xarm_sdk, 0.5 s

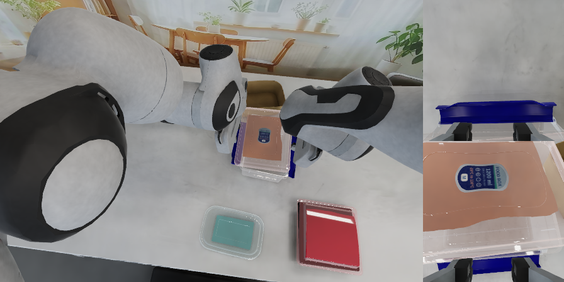R 547 -178 118, 5 27 -96, 99 -14 2, 33. L 554 -9 101, -5 -23 -97, 99 -12 -2, 34. Camera 137 2 768, 49 7 -87, 16 -99 1
right.set_servo_cartesian([546.7, -178.4, 117.8, 179.0, -15.6, 82.4])
right.set_gripper_position(358)
left.set_servo_cartesian([554.1, -8.8, 101.3, -178.6, 13.7, 83.6])
left.set_gripper_position(375)

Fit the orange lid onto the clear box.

right.set_servo_cartesian([542.3, -179.2, 99.5, 179.9, -15.1, 86.4])
right.set_gripper_position(378)
left.set_servo_cartesian([555.3, -26.8, 98.0, -179.9, 14.5, 85.8])
left.set_gripper_position(382)
